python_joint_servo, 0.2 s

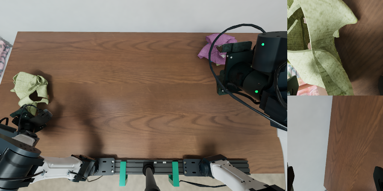R joints 13 73 100 -70 3 91, 310 -192 394, 73 9 -68, -67 -12 -73, 90. L joints 65 102 33 28 36 109, 238 557 48, 78 33 -54, -44 -34 -83, 91. Camera 65 34 792, 34 -1 -94, 1 -100 1
right.servo_j([0.219, 1.276, 1.753, -1.217, 0.059, 1.594])
right.gripper.move(0.090)
left.servo_j([1.141, 1.786, 0.574, 0.483, 0.626, 1.899])
left.gripper.move(0.091)

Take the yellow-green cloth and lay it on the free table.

left.servo_j([1.266, 1.590, 0.488, 0.338, 0.737, 2.032])
